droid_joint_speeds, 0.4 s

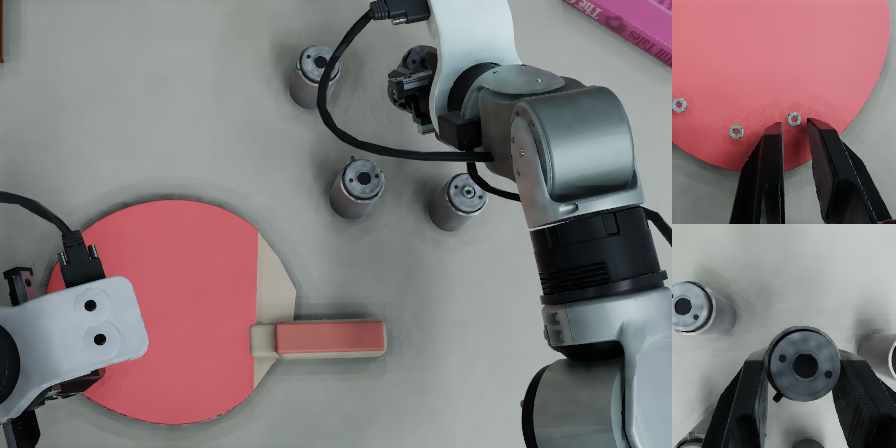R joints -74 -44 37 42 58 66 6, 419 -191 60, 52 13 -85, 24 -97 -1, 31. L joints -68 57 -67 -24 -63 54 -12, 235 37 25, 12 -48 -87, -97 -25 1, 13. Camera 147 -3 733, 24 -17 -96, -6 -98 16

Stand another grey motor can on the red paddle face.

[-0.14, -0.06, -0.05, -0.08, 0.06, 0.22, -0.05, 0.65, 0.00, 0.00, 0.00, 0.00, 0.00, 0.00, 0.00, 0.84]
